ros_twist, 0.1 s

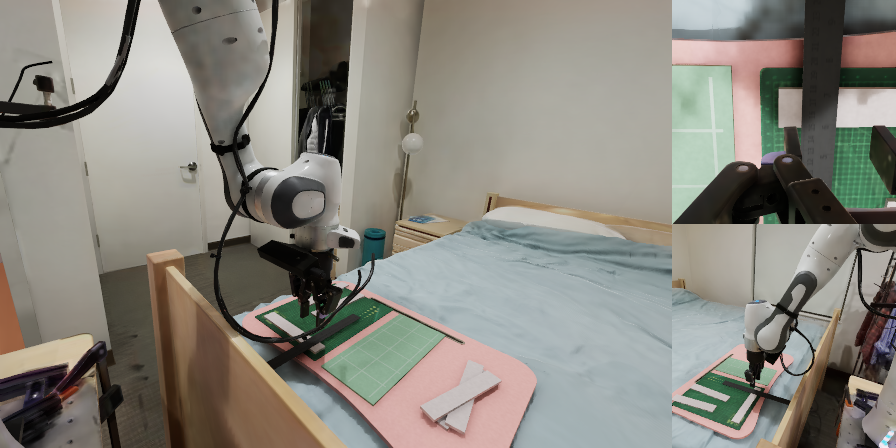R 506 31 94, 0 0 -100, -13 99 0, 45. Camera 156 -421 458, 64 72 -26, 76 -65 7

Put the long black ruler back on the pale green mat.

twist: {linear: {x: 0.000, y: 0.000, z: 0.000}, angular: {x: 0.00, y: 0.00, z: 0.00}}
gripper: {position: 0.046}
